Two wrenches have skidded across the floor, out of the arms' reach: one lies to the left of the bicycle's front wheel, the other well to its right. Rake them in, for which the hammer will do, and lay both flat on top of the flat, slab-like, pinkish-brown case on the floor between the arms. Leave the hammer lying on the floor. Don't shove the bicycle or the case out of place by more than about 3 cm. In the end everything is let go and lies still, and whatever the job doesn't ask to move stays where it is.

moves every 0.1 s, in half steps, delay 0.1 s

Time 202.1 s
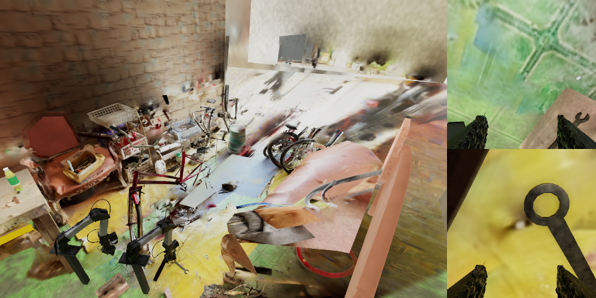C532 R382991536499600502592500538052 L247962536500600499597500477052

R556496495496438499500
R548500487494438500500
R527502482492452501500
R517504477490456502500
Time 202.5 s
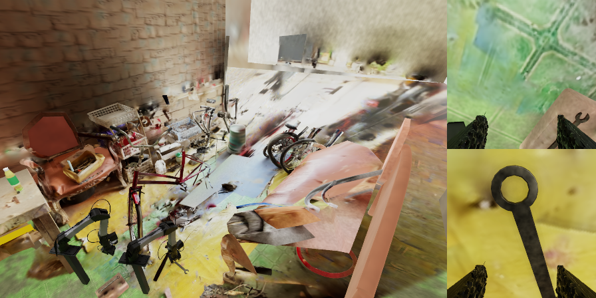C532 R392991537501600504580497560052 L247962536500600499597500477052

R511508472488460502500
R511510472490464502500
R513510472490470502500
R509510471490472502500
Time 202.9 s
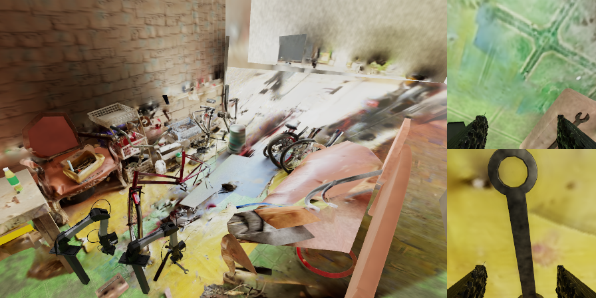C532 R396991536501600504569497572052 L247962536500600499597500477052

R505510473490474502500
R506508475490476502500
R506508475490476502500
R503508478490482502500
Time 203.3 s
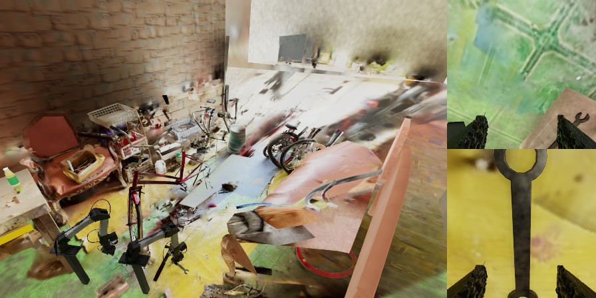C532 R398992534501600504561497579052 L247962536500600499597500477052

R499506481490486502500
R493506481488490502500
R491506482489494504500
R491506482491496503500
